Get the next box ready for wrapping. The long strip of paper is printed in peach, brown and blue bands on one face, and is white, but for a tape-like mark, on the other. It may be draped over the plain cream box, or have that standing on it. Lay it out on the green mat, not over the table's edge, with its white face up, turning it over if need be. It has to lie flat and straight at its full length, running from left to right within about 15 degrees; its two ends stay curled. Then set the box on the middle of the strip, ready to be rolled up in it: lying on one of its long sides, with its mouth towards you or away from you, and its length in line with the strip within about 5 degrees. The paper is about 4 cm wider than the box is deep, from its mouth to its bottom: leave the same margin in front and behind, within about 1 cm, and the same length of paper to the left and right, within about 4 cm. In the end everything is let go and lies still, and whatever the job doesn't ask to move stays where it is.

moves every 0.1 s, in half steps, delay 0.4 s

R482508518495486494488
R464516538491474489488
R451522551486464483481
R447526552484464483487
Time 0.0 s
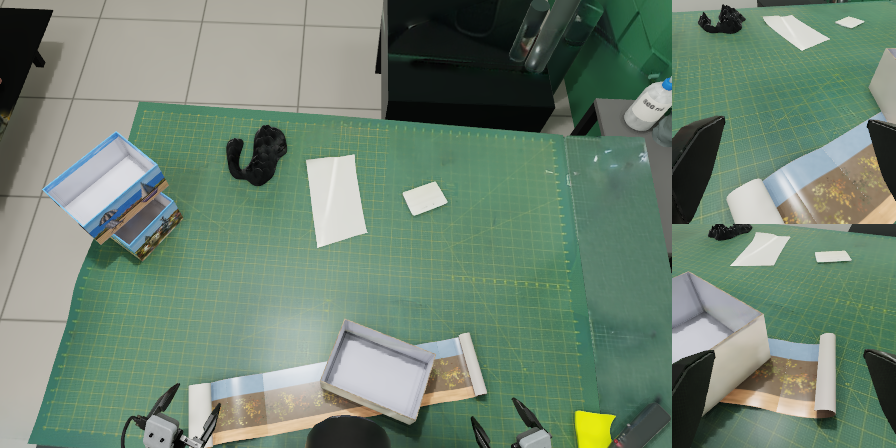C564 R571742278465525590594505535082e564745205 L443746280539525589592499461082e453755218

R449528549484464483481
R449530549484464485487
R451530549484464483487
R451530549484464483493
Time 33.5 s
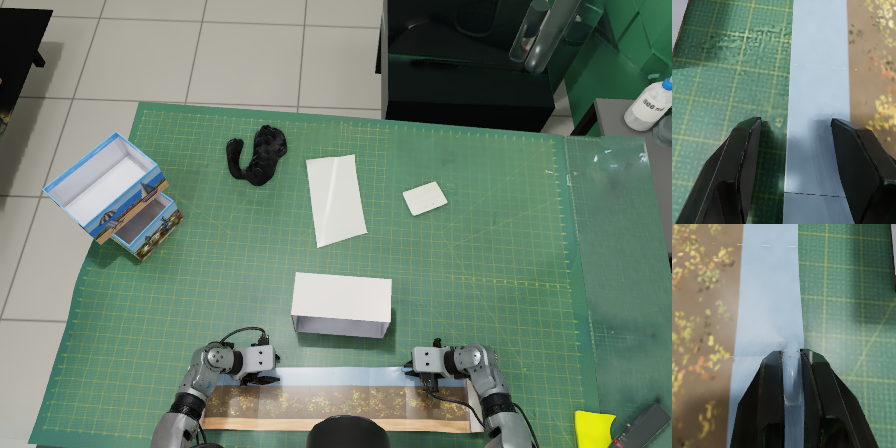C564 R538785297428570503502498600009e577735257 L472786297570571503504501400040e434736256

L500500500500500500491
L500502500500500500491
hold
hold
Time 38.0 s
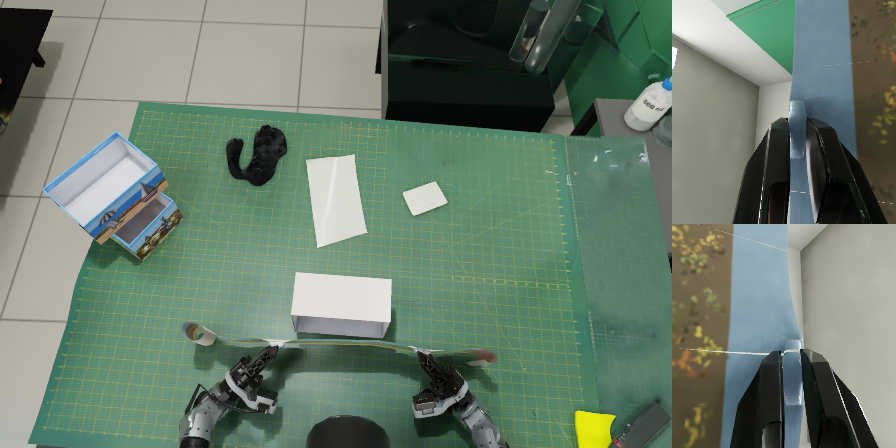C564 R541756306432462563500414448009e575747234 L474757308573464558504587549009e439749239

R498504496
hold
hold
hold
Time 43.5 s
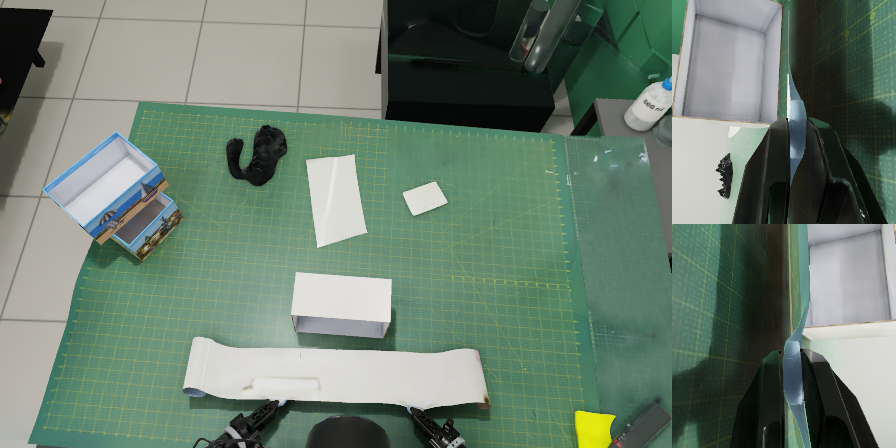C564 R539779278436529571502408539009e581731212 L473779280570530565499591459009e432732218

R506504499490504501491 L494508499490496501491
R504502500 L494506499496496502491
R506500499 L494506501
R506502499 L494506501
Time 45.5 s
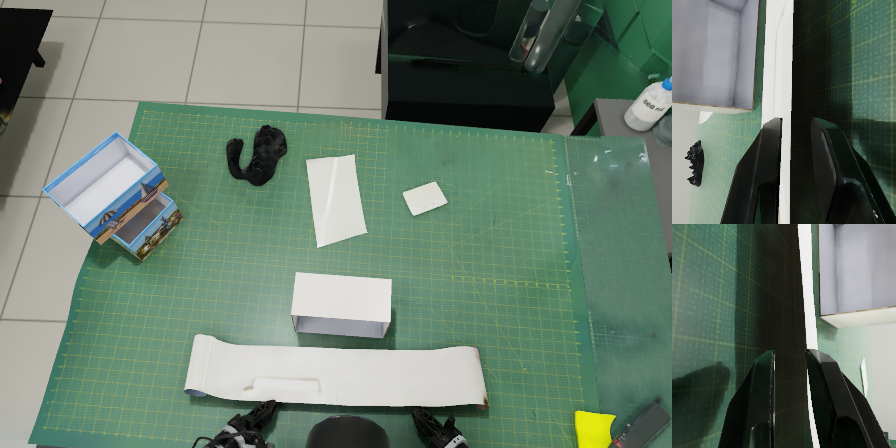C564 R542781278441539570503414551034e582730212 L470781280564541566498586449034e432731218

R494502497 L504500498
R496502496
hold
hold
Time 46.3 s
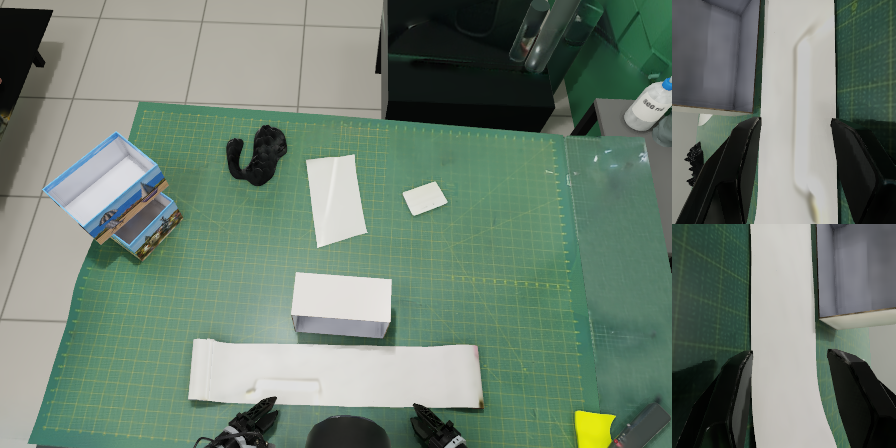C564 R540781277439538570504414551040e582729212 L472781279566539564499586449040e432731218

R521480488 L511482527512504499500
R525476489506502497500 L511480529512504499500
R525476491506504499500 L511482527512504499500
R525476489506504499500 L509480529512504499500
R518482496 L506486520508504499500
R522482500506502499500 L504488520506502499494
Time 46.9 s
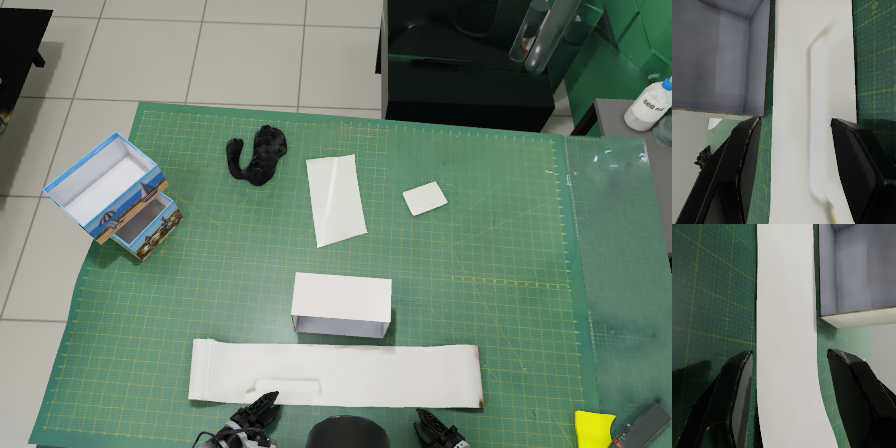C564 R542779274439539569503414551040e582726211 L474778283567535565499589454040e432732220

R528482503506504497500 L506488521508502499494
R536484502506506497500 L507482527510504499500
R541484504506508497500 L505482528510502499500
R541482504506508497500 L505482528510502499500
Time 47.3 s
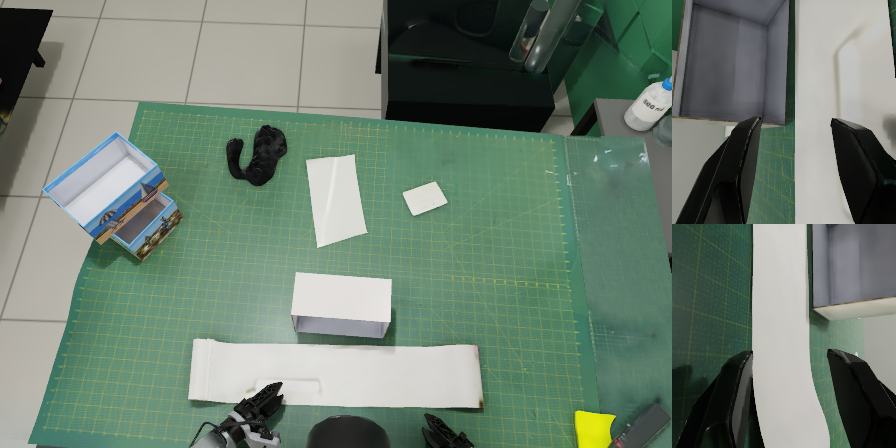C564 R545776272440537571503413548040e583722209 L475776287569531565498591458038e432734222

R540482502506508497500 L507482529512502497500
R535484505506506497500 L504486524510502497500
R535486505506506497500 L506486521508502497500
R537486504506506497500 L506484523510502499500
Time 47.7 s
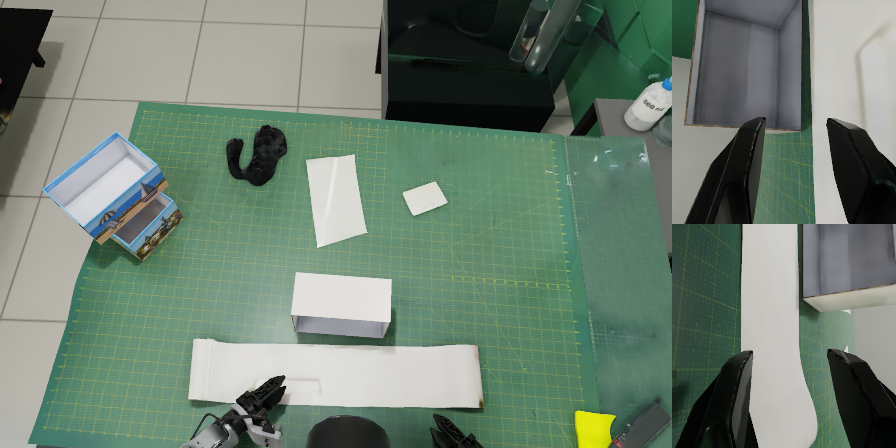C564 R550774272441536572503412547040e583719209 L477774291570527565498593464035e431735225

R540484502506508497500 L507480529512504499500
R542482502508508497500 L507482529512502499500
R542482502508508495500 L507482527512504499500
R543482504508508495500 L507482527512504499500
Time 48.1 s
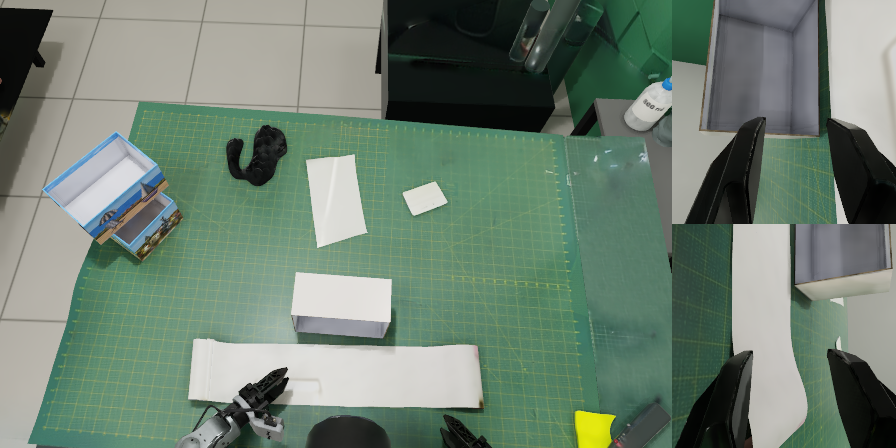C564 R555772271443535575503410544040e584716209 L479771296572522566499595470035e432738228

R536486502506506495500 L504486524510502499500
R536486502506504495500 L504484524510502499500
R538486500506504495500 L505482526510502499500
R542486500506506495500 L507478529512502499500
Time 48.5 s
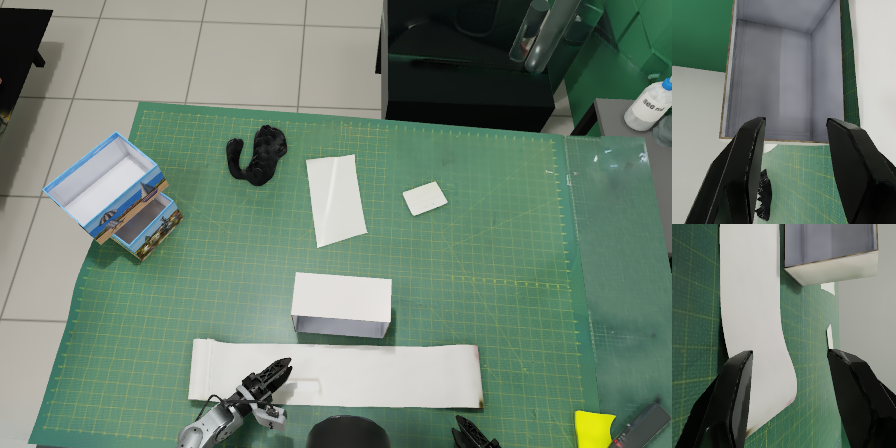C564 R560769271446533578504409541040e584715209 L480768300574517565499597475035e432739231

R542486500506506495500 L507480529512502499500
R540486500506506495500 L507482527512502499500
R538486500503506494500 L505484526512502499500
R536486498503506494500 L504484524510502499500
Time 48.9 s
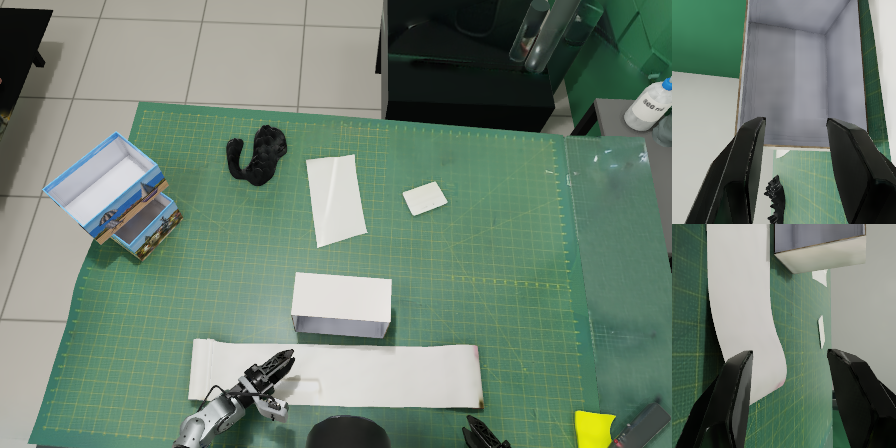C564 R565767271448530580504407538040e584713209 L482765305575512565500598482035e433741235

R528488501504504496500 L502486518508502499500
R520492502504504498500 L502486516508502499500
R514496503 L502484518508502499500
R512498503 L504482520510502499500
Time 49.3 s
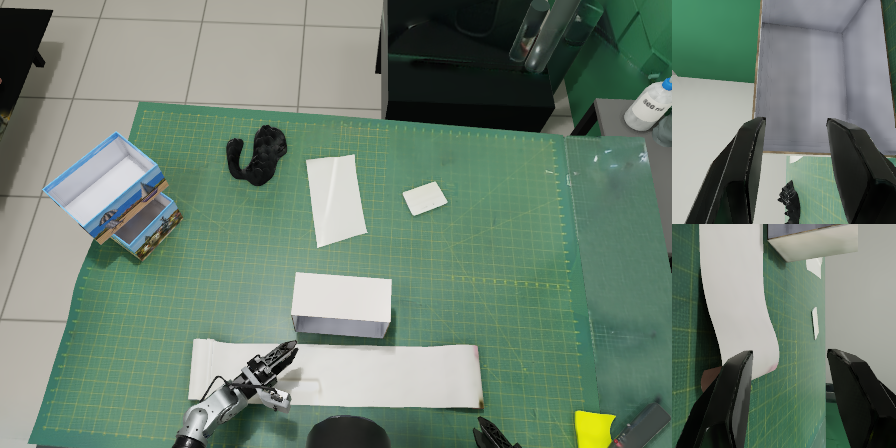C564 R569765271450530581503407536040e584712209 L483763309576508564500599487035e433742239

R512498503 L502484520508500499500
R510498503 L502486518508500499500
R508498501 L502486516508500499500
R506498501 L502486516508500499500
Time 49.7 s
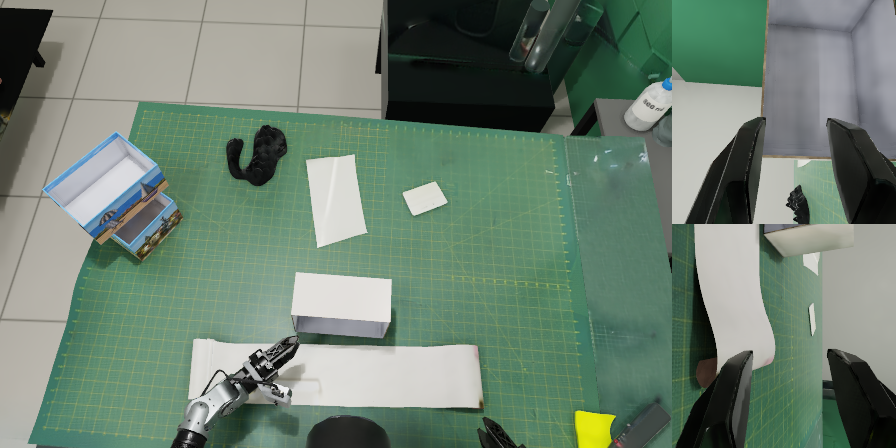C564 R571764271451529582503406535040e584711209 L484761311578506563500600490035e434743241

R504500502 L501486514508500499500
L500484516508500499500
L499484514508502499500
L502484516508500497500
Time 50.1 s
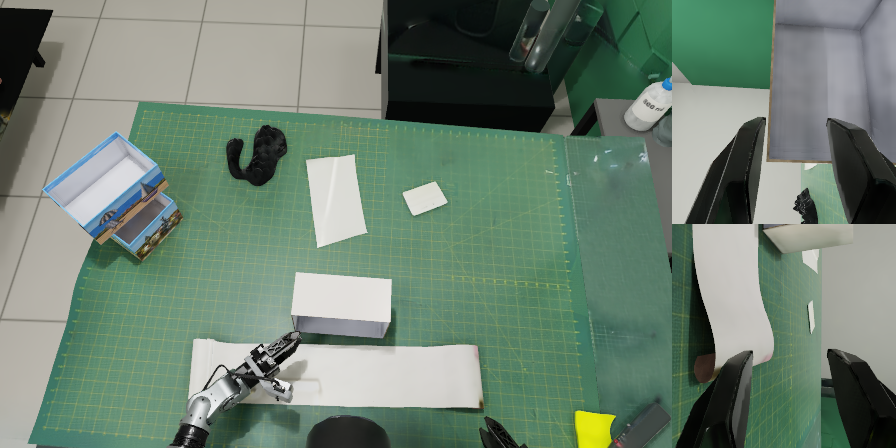C564 R572764271452529583503406534040e584711209 L485760313578504562500600493035e435744243

L501486514506500499500
L502486516506500499500
L500484516508500499500
L500486516508500499500
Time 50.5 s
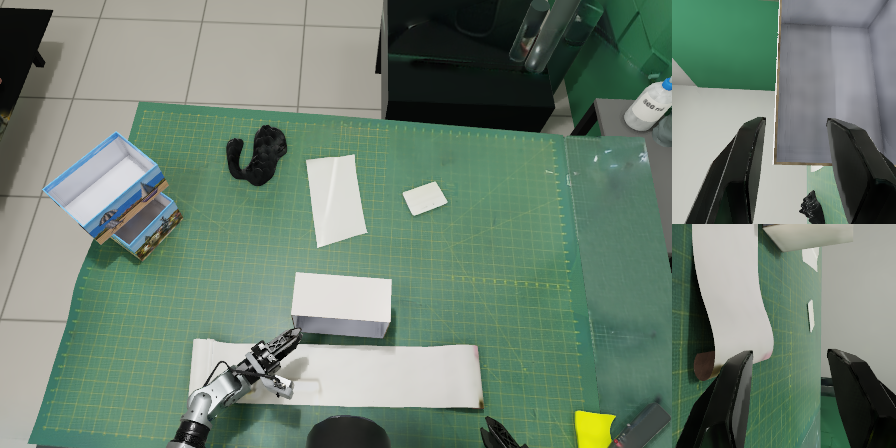C564 R572764271452529583503406534040e584711209 L485759314578503562500600496035e435744245

L499484514508500499500
L499486512506500499500
L499488510
L499488508
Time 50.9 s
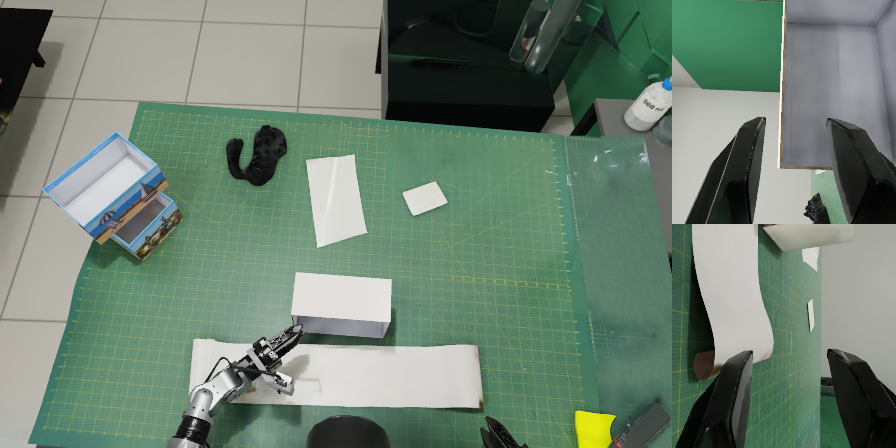C564 R572764271452529583502406534040e584711209 L486759316579501561501600498035e436744246

L499488508
L499488506
L497488506
L497490506
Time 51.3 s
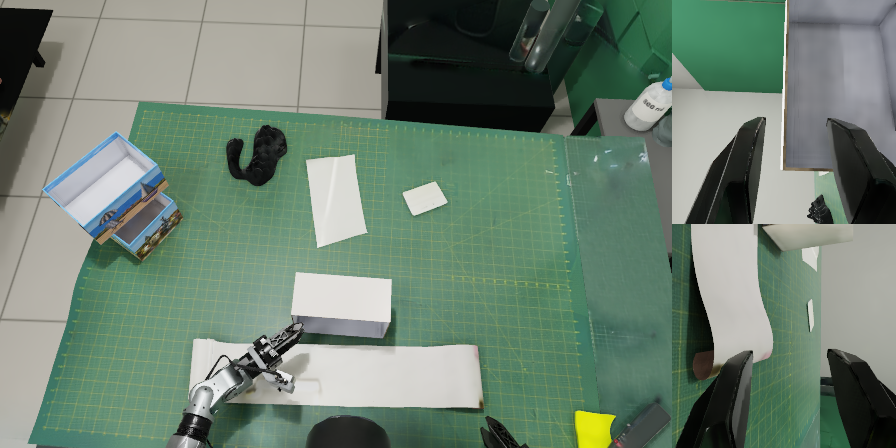C564 R572764271452529583503406534040e584711209 L486758317579500561501600499035e436745247

L496492504
L498494504
hold
hold
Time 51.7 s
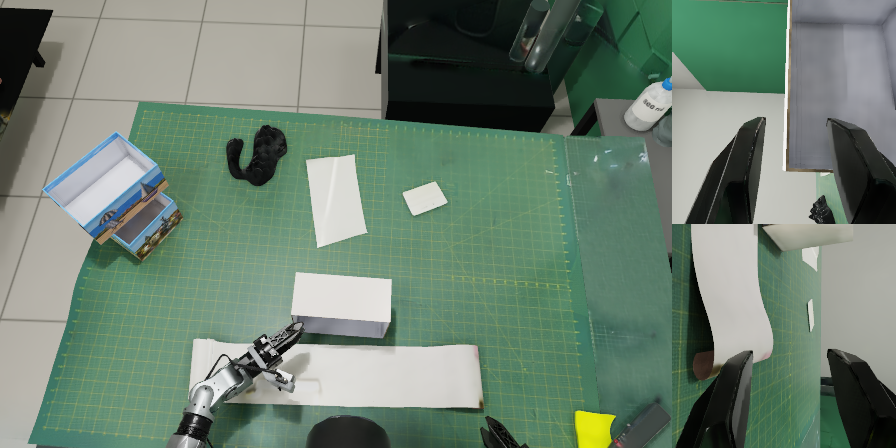C564 R572764271452529583503406534040e584711209 L486757317579499561501600500035e436745248

hold
hold
L505500506
L511500511
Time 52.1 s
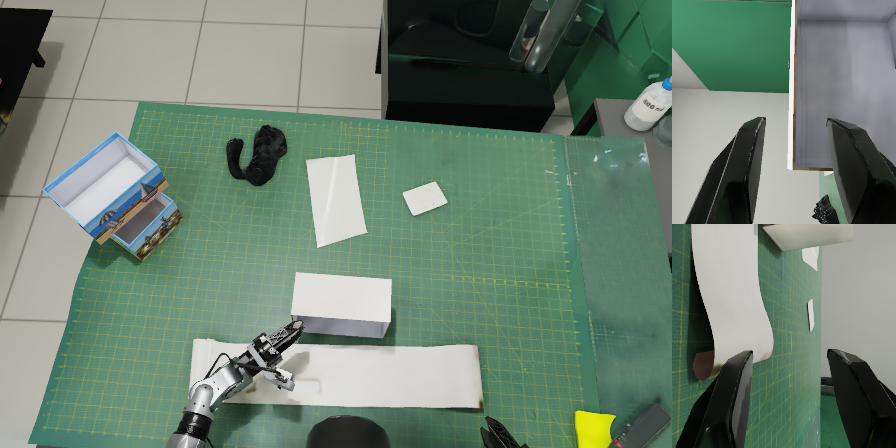C564 R572764271452529583503406534040e584711209 L486757318579499561501600501035e436745248

L516502515
L517506512
L515508511
L515508509
L513508507
L511508507
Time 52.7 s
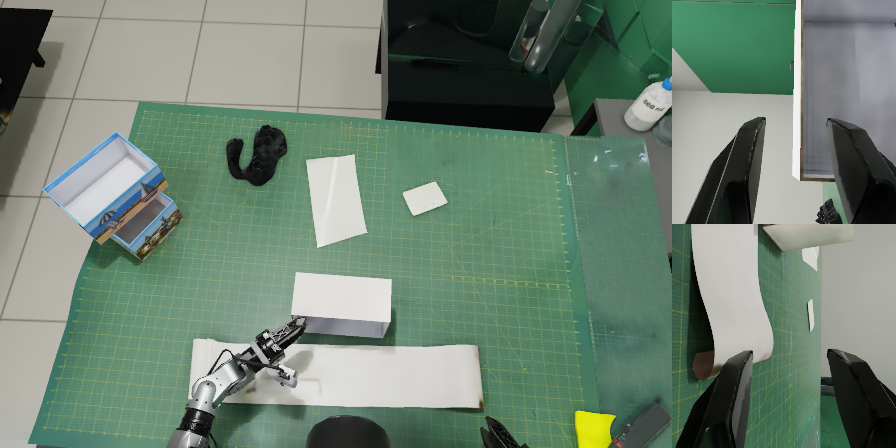C564 R572764271452529583503406534040e584711209 L488756320579498561501600501035e437745250

L511506507
L511506507
L511506507
L511506507
